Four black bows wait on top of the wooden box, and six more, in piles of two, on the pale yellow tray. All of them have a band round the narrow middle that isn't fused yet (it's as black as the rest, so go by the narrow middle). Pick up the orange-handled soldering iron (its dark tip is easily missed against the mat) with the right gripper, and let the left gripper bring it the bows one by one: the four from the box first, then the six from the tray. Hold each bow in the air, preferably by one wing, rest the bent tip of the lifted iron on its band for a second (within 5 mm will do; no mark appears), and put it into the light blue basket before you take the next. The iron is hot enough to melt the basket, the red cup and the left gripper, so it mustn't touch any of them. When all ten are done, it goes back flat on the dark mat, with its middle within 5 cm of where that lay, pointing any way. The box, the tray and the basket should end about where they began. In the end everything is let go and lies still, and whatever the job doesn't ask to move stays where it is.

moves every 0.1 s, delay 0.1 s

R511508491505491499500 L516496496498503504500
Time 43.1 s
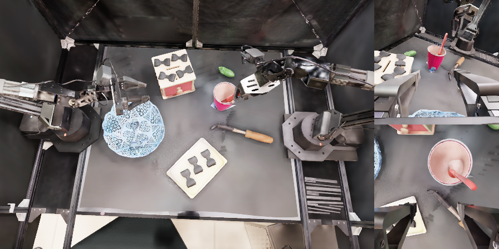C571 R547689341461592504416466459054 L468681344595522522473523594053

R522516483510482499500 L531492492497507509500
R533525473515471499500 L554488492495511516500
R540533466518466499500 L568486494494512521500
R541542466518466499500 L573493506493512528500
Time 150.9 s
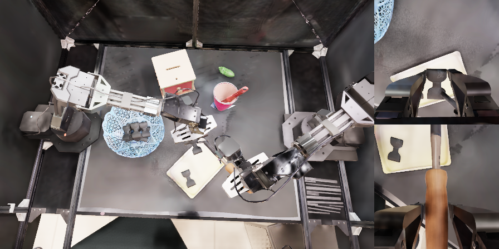C571 R540692273494599512421503439029 L505713310498600500407498462032

R502512502 L504492503
R502510502 L502494502
R503509501502499498490 L502495502
R503508502 L501497502
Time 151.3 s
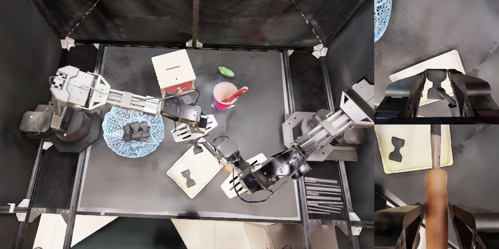C571 R539692273494599512421503439029 L506712310499600500407499463032

R503508502 L501498502
R503508502
R502506501
R501504500
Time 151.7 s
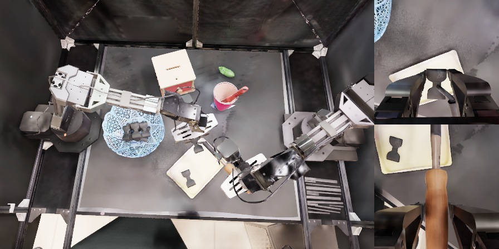C571 R540694274495599514421505438029 L506711311500600500407500462032

R501502500
hold
hold
hold
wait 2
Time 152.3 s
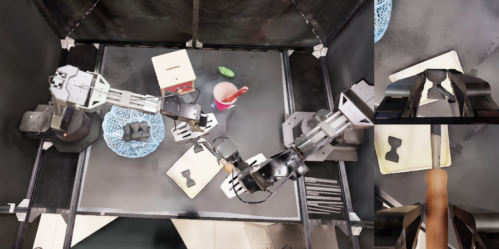C571 R540694274495599514422505438029 L506711311499600501407500462032

hold
hold
hold
hold
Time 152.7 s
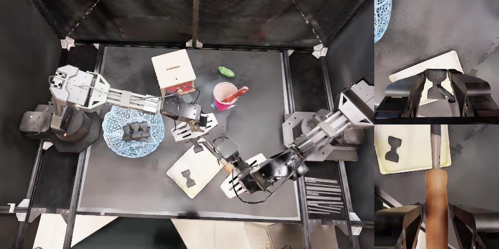C571 R540694274495599514422505438029 L506711311499600501407500462032

hold
hold
hold
R507492494 L487500505
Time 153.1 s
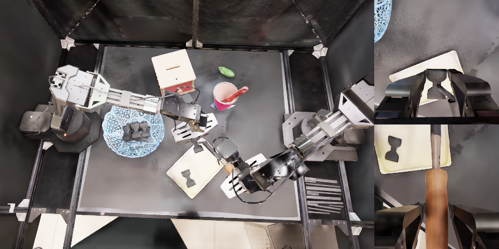C571 R540694274495599514422505438029 L506711311499600500407500462032

R513483489 L475499509500502500490
R526479484 L454498517500504500490
R533474481 L439499525500505501490
R532474486498500504490 L431501530500505501490
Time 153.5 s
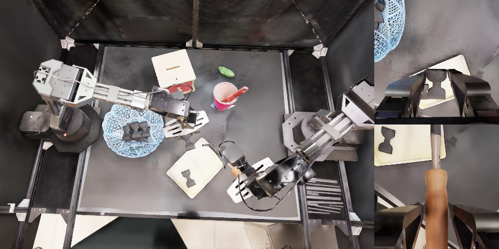C571 R548691269498599515422508438029 L494709315501600500405501467032

R530480493499500503490 L428504531500505502490
R517487499 L427505530501505502490
R506491502 L427506529501505503490
R500493503 L432518527501504503490
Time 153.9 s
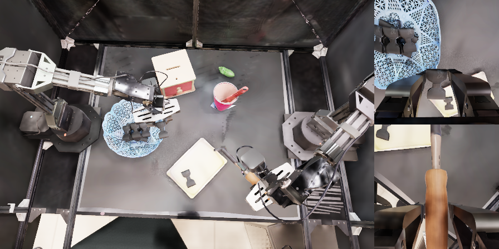C571 R555688266497599515423507437029 L470706326503600500403503475032

R499493503 L438528525500504503490
R499493503 L459545515500503504490
R499495502 L478557507500501504490
R498497502 L490558501500500504490
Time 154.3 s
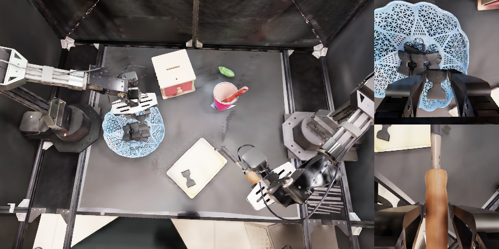C571 R556686266496599514422505438029 L457716332505600500402504478032

R498499501 L494554499500500505490
R499499501 L493538499500500505490
L491523499500500505490
L490516500500500505490
